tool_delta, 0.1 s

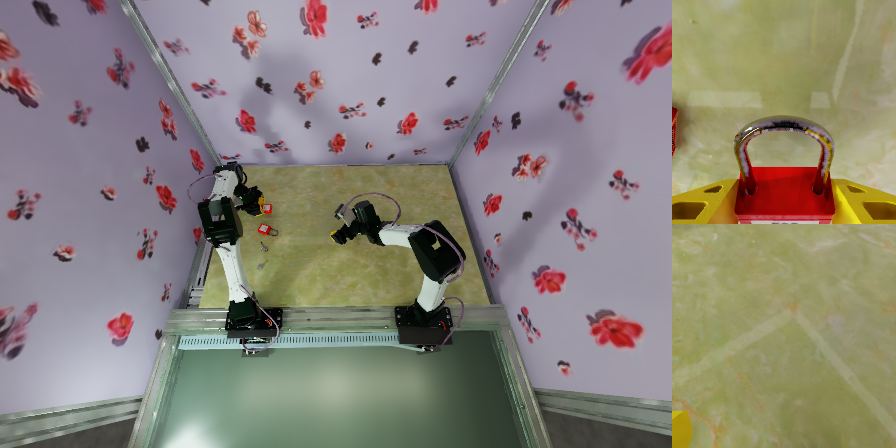R 14 902 507, -66 62 42, 54 1 84, 92. L -329 921 605, 37 93 1, -4 1 100, 38. Camera 973, 0 87 49, 100 0 0

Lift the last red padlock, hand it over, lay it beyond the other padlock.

R508511487495503503501 L510500509500499498488
